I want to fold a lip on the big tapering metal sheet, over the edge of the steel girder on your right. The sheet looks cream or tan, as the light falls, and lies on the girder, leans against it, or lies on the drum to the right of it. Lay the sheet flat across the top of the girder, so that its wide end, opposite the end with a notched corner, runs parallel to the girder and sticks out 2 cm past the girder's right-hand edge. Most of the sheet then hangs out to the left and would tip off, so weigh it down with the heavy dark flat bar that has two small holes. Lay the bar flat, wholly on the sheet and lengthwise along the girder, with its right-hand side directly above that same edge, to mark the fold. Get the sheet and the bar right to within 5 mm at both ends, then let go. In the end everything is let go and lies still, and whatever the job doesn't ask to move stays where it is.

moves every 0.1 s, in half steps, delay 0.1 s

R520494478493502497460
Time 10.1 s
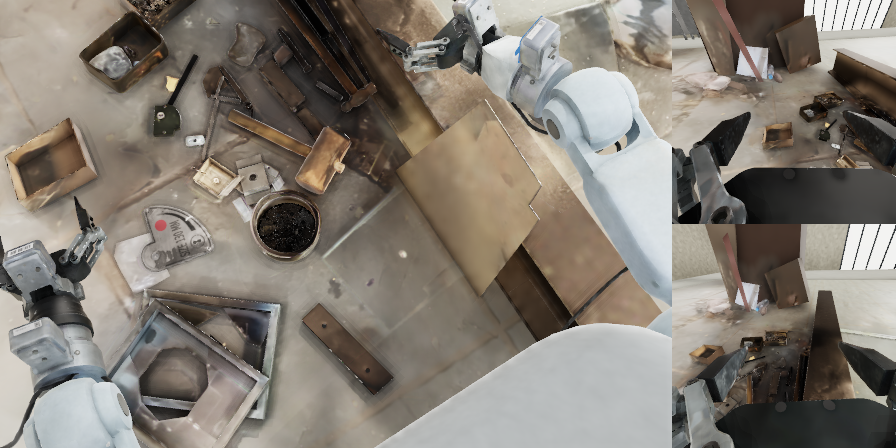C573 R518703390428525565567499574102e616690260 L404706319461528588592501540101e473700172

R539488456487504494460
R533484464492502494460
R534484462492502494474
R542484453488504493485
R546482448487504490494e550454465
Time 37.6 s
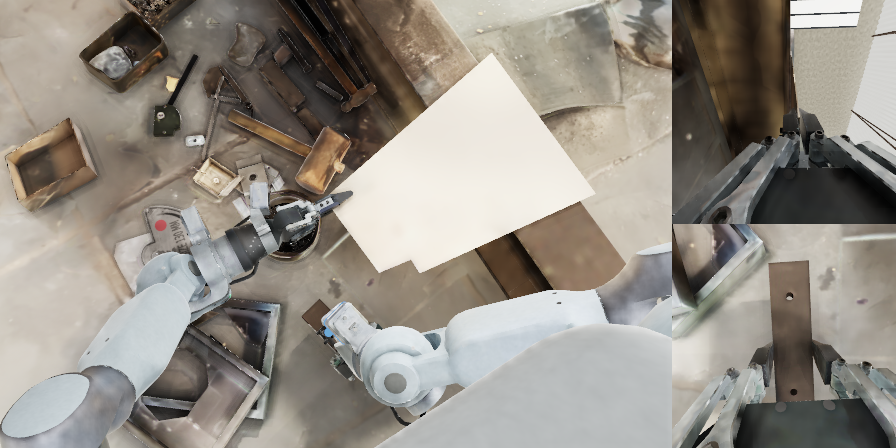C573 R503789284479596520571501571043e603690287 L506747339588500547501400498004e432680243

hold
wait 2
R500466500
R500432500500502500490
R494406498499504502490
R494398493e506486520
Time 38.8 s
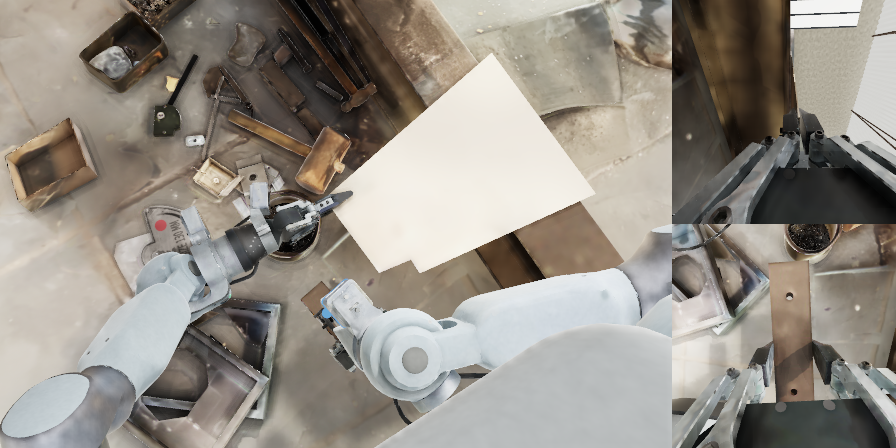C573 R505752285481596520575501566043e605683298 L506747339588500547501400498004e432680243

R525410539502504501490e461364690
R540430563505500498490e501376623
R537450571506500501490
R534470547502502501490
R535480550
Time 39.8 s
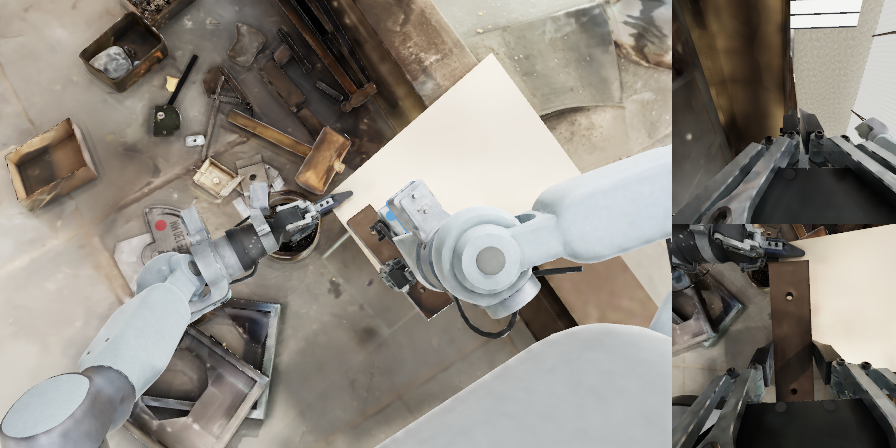C573 R523735309481596522579502562043e621645318 L506747339588500547501400498004e432680243

R544496558
R545496563500504500490
R547498564501506498490
R545496563503506499490
R547496564
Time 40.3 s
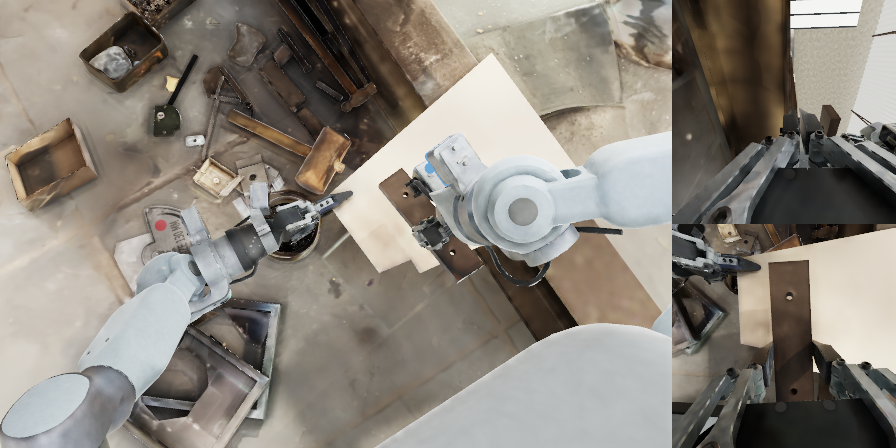C573 R533734322481596522580502560043e632632312 L506747339588500547501400498004e432680243

R547496562501506498490
R547496564501506498490
R546496566
R548496566503506499490
R549494567503508499490
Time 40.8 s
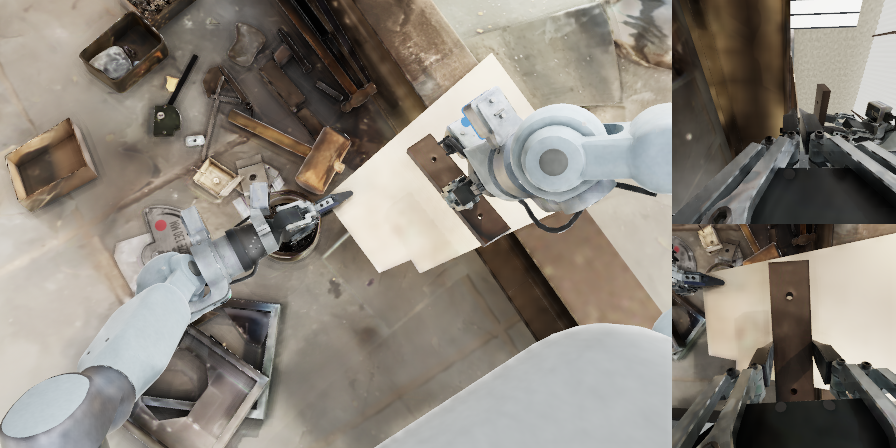C573 R544733336482596522581502558043e638623306 L506747339588500547501400498004e432680243

R548494565
R548494565503506499490
R549496567503506499490
R549496567501506498490
R550496565501506498490
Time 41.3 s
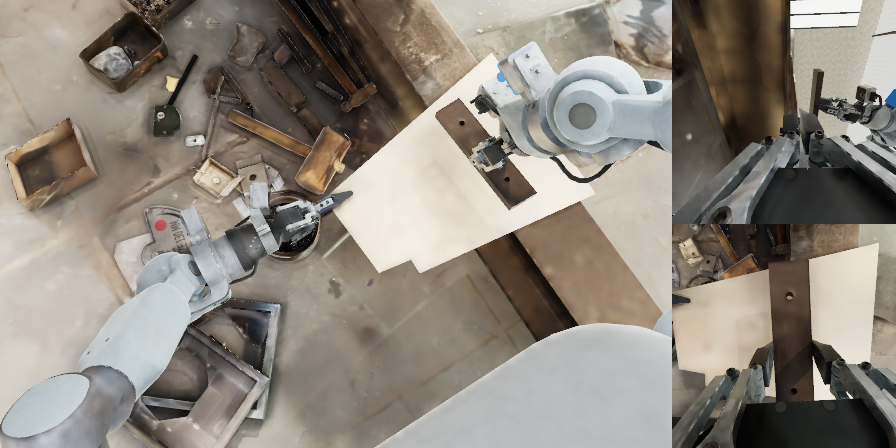C573 R554732349483596522583502556043e641618302 L506747339588500547501400498004e432680243

R549500567503506499490
R549504563503506499490
R546504559503506499490
R534502543501506498490
R522512529
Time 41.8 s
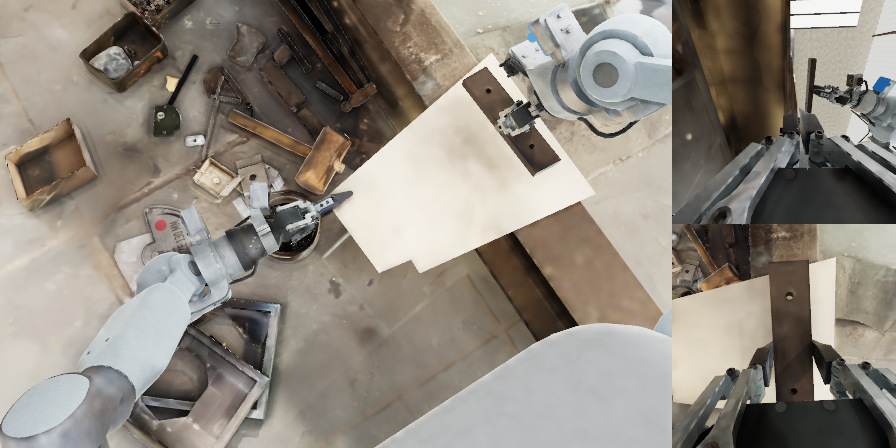C573 R564733361484596523584501554043e641617301 L506747339588500547501400498004e432680243

R512522518502504501490
R512528512
R515526506
R513520510
R511516509500504500490
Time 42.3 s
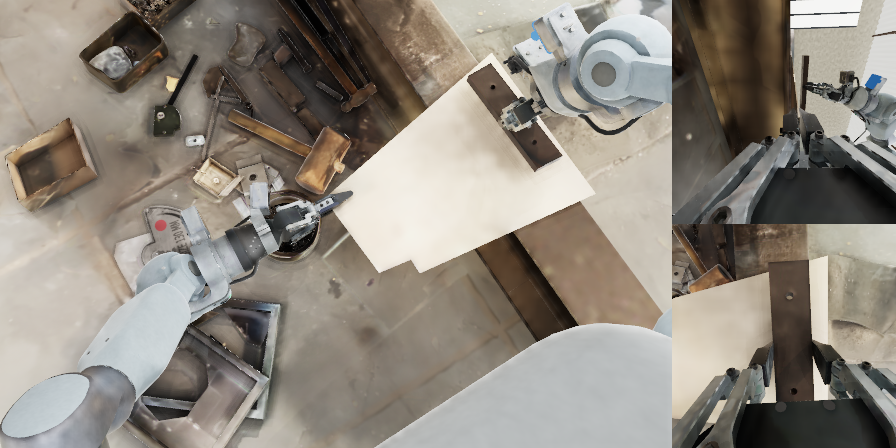C573 R564738363483596524585501553043e640619303 L506747339588500547501400498004e432680243

R511516509
R512516507
R509516508
R510510507
R508504506
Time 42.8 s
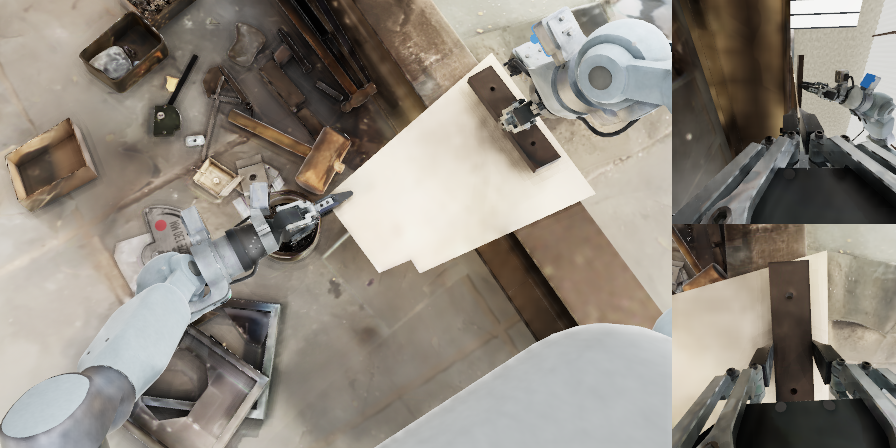C573 R565742364483596524585501553043e640620304 L506747339588500547501400498004e432680243

R508502506
R508502506
R508502506
R506500502
hold
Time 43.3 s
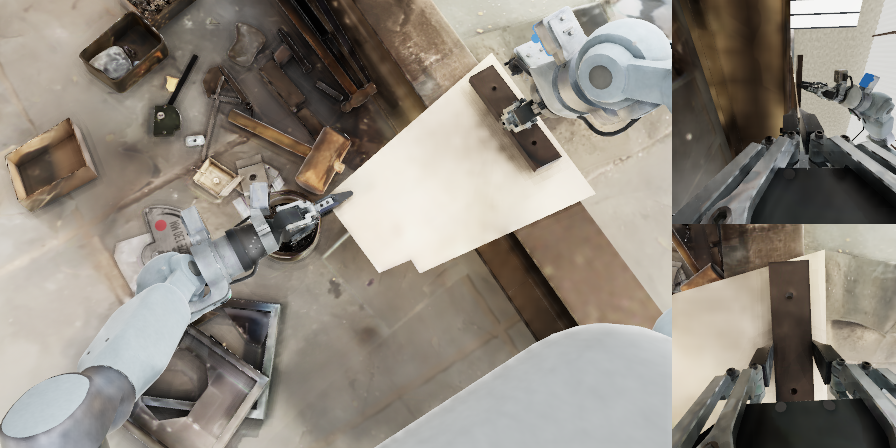C573 R566742365484596524585501552043e640620304 L506747339588500547501400498004e432680243

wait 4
R500508500 L499500497
R500514500500502500490 L495500496
R498512499 L495500496
R496512498 L493502495
R498514499 L492502494
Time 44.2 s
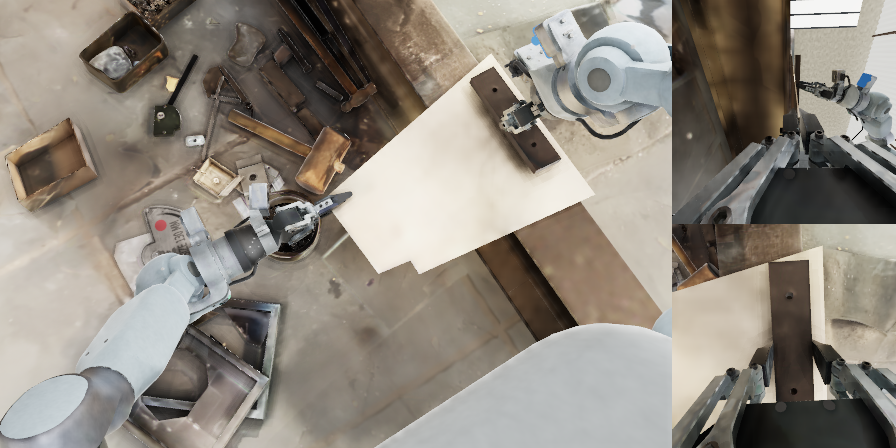C573 R566744365484596525586501551043e639621304 L505747338588500547501400499004e432680242

R500516500 L493502495
R498514499 L495502496
R498508499 L497500497e493492506
R498504499 L496502498e493492506
R499504497 L496502498
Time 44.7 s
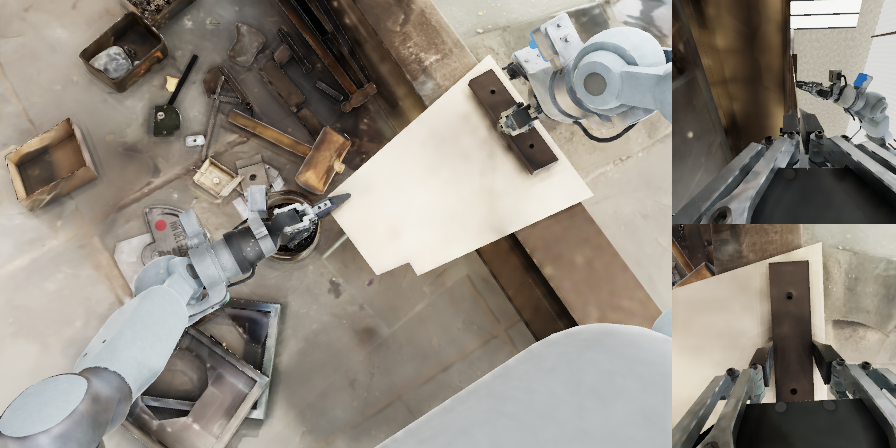C573 R566746365484596525586501551043e639622305 L505747338588500548500400498004e431679243

R499504497
R499504497
R499504497
R499504497
R500504496
R500504496
R500502496
R500502496
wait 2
R497504497 L496502498
R496504494 L495502496
R496504494 L495502496
R498502495 L494504498
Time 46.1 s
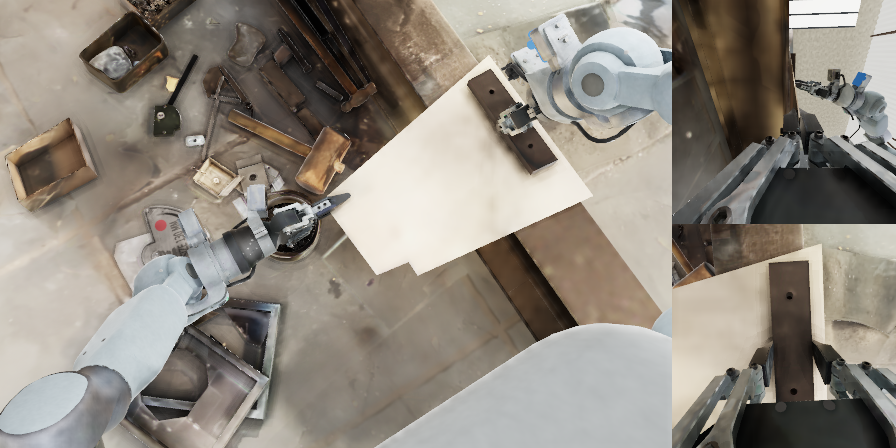C573 R566746365484595525586501551043e639622305 L505746338588499547500400498003e431679243

R498502495 L494506498
R498502495 L494506498
R498502495 L494506498
R498502495 L494506498
R498502495 L494506498
R498502495 L494506498
R498502495 L494506498
R498502495 L494506498
R498502495 L494506498
R498502495 L494506498
R498502495 L494506498
R498502495498500499526 L494506498499498502540
R498502495498500499526 L494506498499498502540
R499500497498498499522 L496498498498500499532
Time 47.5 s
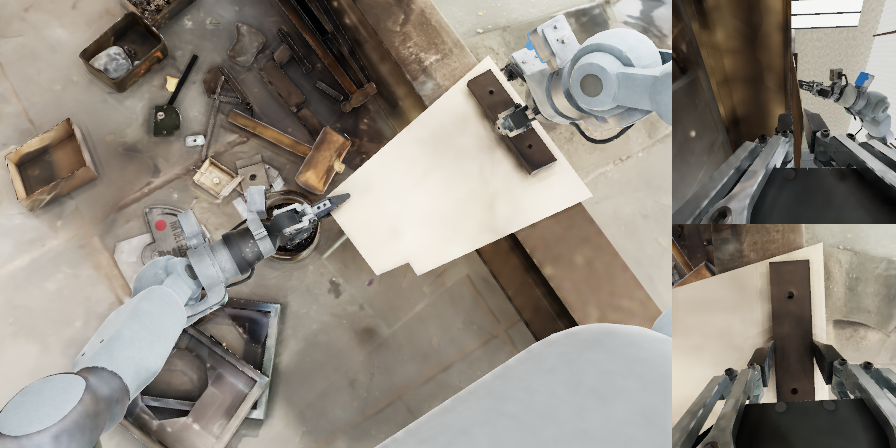C573 R564747364484596524586502551061e639622306 L504749337588503548503400500031e431679243

R507498505500500500507 L502484505502500496513
R505496509 L503482508
R505496509 L504488506
R502498505 L502492505
R500498504 L500494504
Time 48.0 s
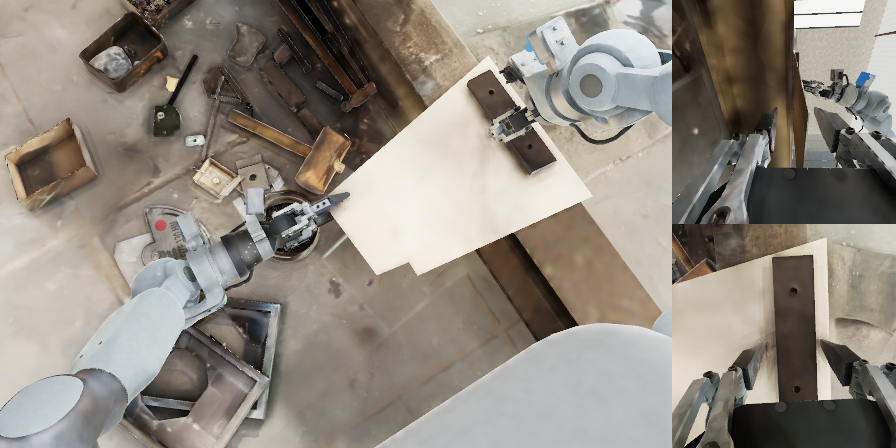C573 R565747364484596524586502551067e639621305 L504748337588501548502400499043e430679242

R502468501 L474496489
R501438498 L451500472
R497448501 L456506476
R493450497 L460502476
R499440493 L453494469
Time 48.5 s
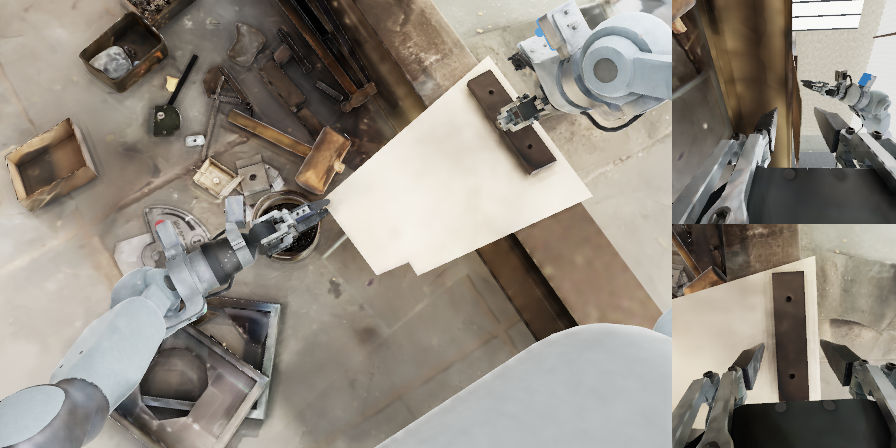C573 R566737363485596523586502551067e641617302 L496747333588500548501400499043e425677239

R498432499 L436500466
R496456498 L459500478
R498440495 L473458482
R504412486 L470416478
R501430492e493422491 L474434489
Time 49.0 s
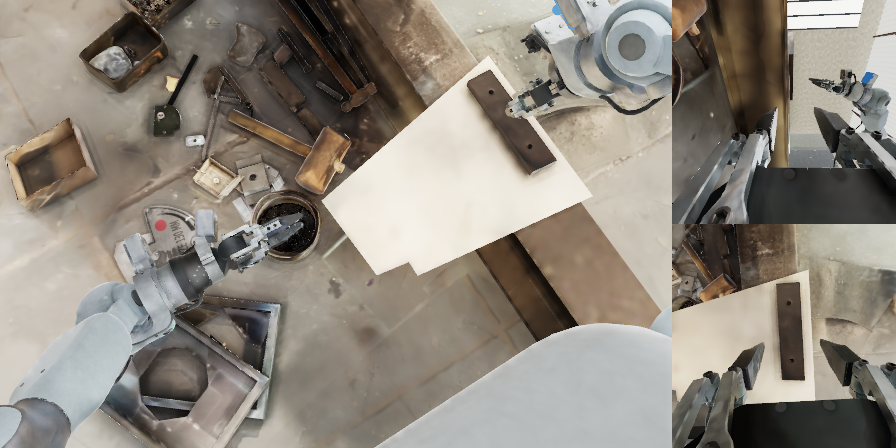C573 R568720363484596524587503549067e643610297 L483740326588502548502400500043e417672234

R493472495e493466501 L502470496
R494502489 L513498495
R498502495 L503504497
L501504498
L501504498
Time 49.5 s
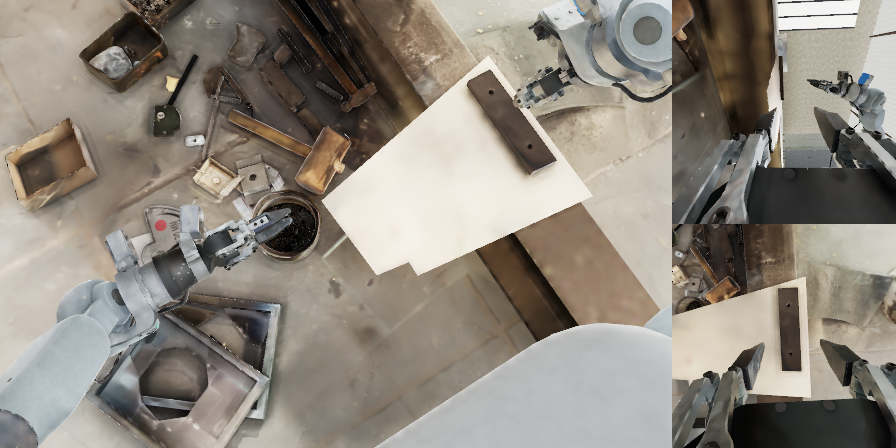C573 R567717362484596524586501551067e642602296 L483736326588500548501400499043e412668230

L501504498
hold
hold
hold
hold
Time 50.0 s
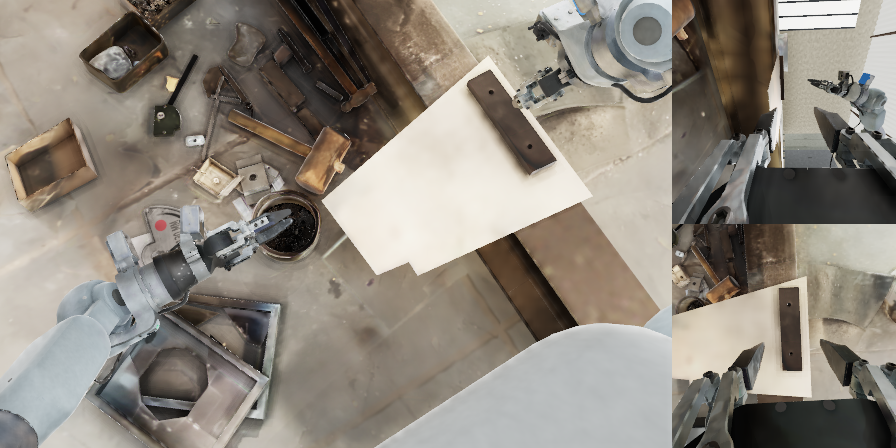C573 R567717362484596524586502551067e642602297 L483736326588501548501400499043e412668230

hold
hold
hold
hold
hold
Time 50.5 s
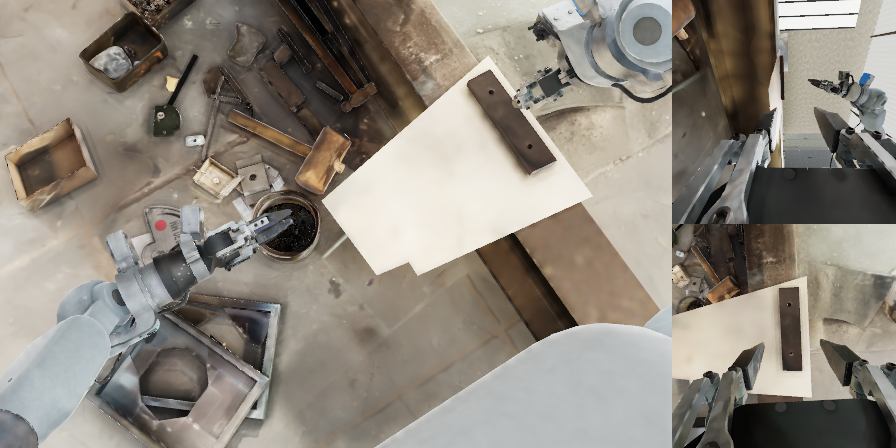C573 R567717362484596524586502551067e642602297 L483736326588501548501400499043e412668230

done
